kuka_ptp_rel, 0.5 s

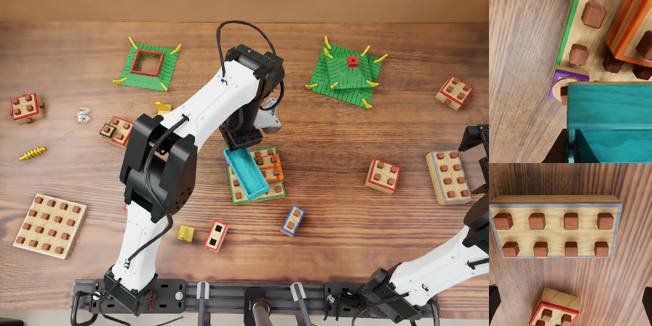R joints -40 110 92 -77 -5 44, 265 -460 114, -2 14 -99, -100 -7 1, 94. L joints -34 129 112 -87 -4 30, 324 53 89, -17 19 -97, -88 -46 6, 4. Camera -7 14 837, 36 2 -93, 2 -100 -1

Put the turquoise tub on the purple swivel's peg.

R: GRIP(94.8)
L: PTP_REL {A1 -0.12, A2 0.19, A3 0.50, A4 -0.41, A5 0.19, A6 0.24}
L: GRIP(0.0)
